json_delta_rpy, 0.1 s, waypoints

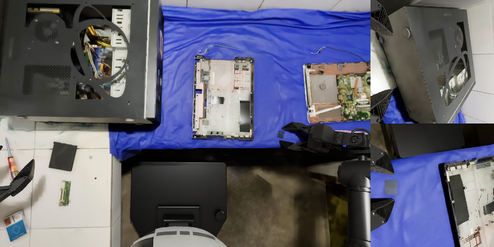R 328 -411 16, 12 49 -86, 97 -25 0, 45. L 270 444 239, 77 -31 -56, -38 -92 0, 92. Camera 301 -1 843, 8 -3 -100, 1 -100 3

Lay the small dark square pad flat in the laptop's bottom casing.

{"right": {"position": {"x": 0.9, "y": 0.4, "z": -6.9}, "rotation": {"roll": 0.0, "pitch": -0.1, "yaw": -0.1}, "grip": 0.47}}
